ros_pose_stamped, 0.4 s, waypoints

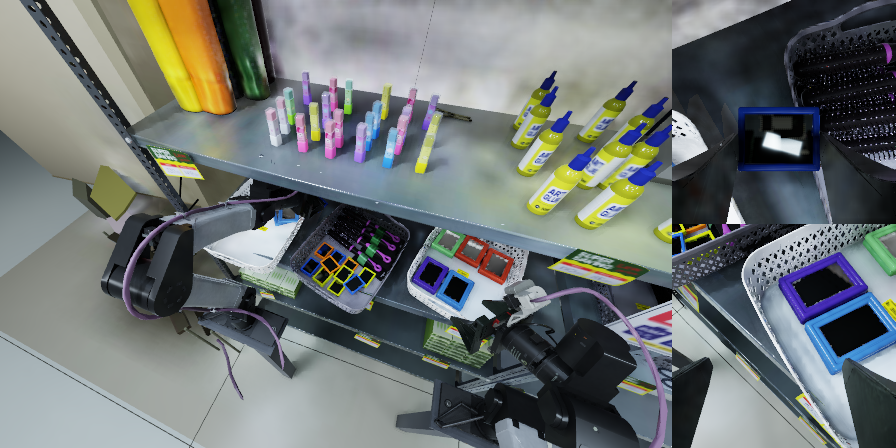R 163 -209 150, 67 65 -34, 70 -72 0, 87. L 356 247 136, 81 -44 -39, -48 -88 1, 52. Camera -120 1 700, 58 22 -79, 35 -94 0
right_pose: {position: {x: 0.1633, y: -0.2091, z: 0.1502}, orientation: {x: -0.760, y: -0.306, z: -0.532, w: 0.217}}
right_gripper: {position: 0.0867}
left_pose: {position: {x: 0.3560, y: 0.2475, z: 0.1364}, orientation: {x: 0.810, y: -0.202, z: 0.532, w: 0.140}}
left_gripper: {position: 0.0518}

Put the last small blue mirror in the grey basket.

right_pose: {position: {x: 0.1615, y: -0.2080, z: 0.1422}, orientation: {x: -0.757, y: -0.312, z: -0.529, w: 0.224}}
right_gripper: {position: 0.0865}
left_pose: {position: {x: 0.3027, y: 0.1785, z: 0.1095}, orientation: {x: 0.857, y: -0.151, z: 0.482, w: 0.104}}
left_gripper: {position: 0.0106}
